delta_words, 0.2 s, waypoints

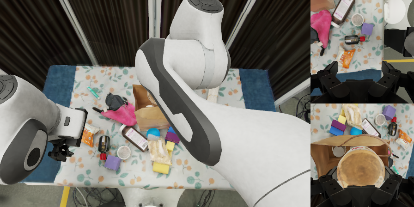R 14 577 299, -23 97 -3, -97 -23 -9, 81. L -264 597 130, -2 100 -2, -8 -2 -100, 85. Camera 898, -1 92 38, 100 2 0

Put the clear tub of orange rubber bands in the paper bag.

R left 1 down 7 tipaway 0 close 21
